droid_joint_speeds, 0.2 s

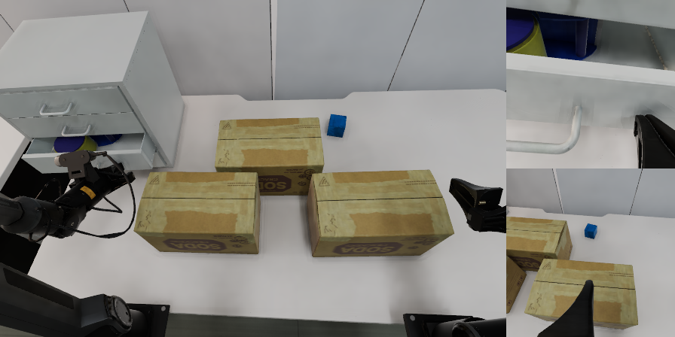R joints 5 28 -40 1 52 -1, 181 -277 352, 80 13 -58, 14 -99 -3, 81. L joints 28 105 -28 47 -44 -26, 355 407 132, 85 -5 -52, 5 -98 18, 0. Camera -11 9 705, 53 8 -84, 3 -100 -8

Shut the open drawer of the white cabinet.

[0.00, 0.00, 0.00, 0.00, 0.00, 0.00, 0.18, -0.28, 0.29, -0.37, -0.37, 0.01, 0.10, 1.00]
